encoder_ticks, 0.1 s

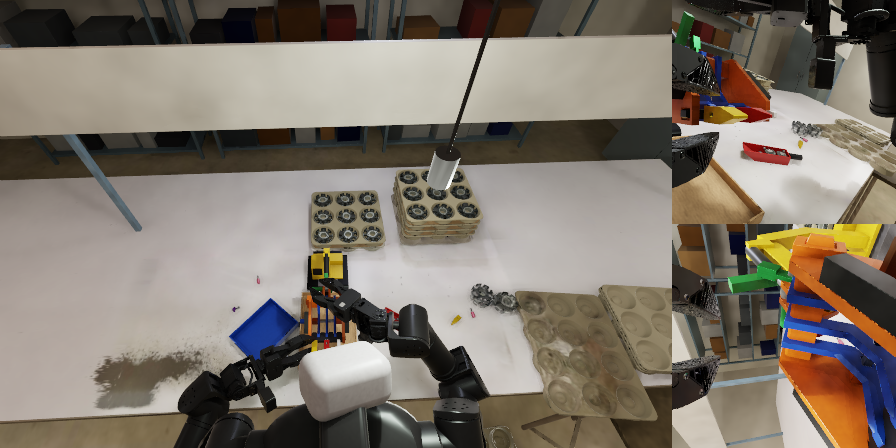R joints -30 -24 22 -137 103 -66 35, 459 54 339, 67 68 -30, -69 72 9, 37. L joints 29 37 8 -129 -27 -37 -32, 315 73 224, 44 -88 -20, -40 1 -92, 37. Camera -57 16 1258, 64 -3 -77, -5 -100 0
1705,1774,2300,485,3224,1301,2450,37,2383,2473,2138,586,1736,1630,1686,37

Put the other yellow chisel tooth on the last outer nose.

1705,1774,2300,485,3224,1301,2450,37,2400,2476,2160,585,1745,1617,1687,37
